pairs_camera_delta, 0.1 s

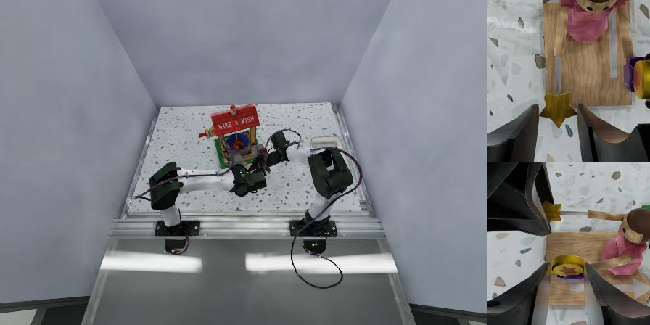R 32 45 937, -92 38 13, -27 -81 52, 25. L -28 93 936, -14 -21 97, 97 -23 9, 28. Camera 932, -5 -51 -86

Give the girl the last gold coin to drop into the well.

R: position x=-1 y=-5 z=-2 rotation rx=+2.5 ry=-0.4 rz=+0.7 grip=-3 | L: position x=-6 y=+4 z=+5 rotation rx=-0.5 ry=-1.3 rz=+0.7 grip=-3
